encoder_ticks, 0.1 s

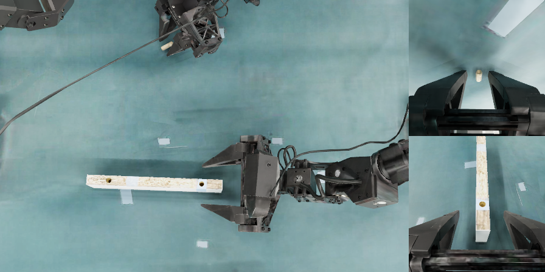R joints 19 23 44 28 -44 -10, -87 -5 46, 3 91 -42, 100 -4 -1, 61. L joints 25 50 -26 -2 95 -5, 182 65 12, -25 42 -87, -86 -51 0, 25. Camera -170 3 809, 21 0 -98, 0 -100 0
2260,2312,2553,2366,1544,1935,61,2337,2618,1757,2021,3127,1996,25

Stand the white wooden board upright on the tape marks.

2261,2317,2551,2367,1539,1937,61,2336,2618,1757,2021,3127,1996,24
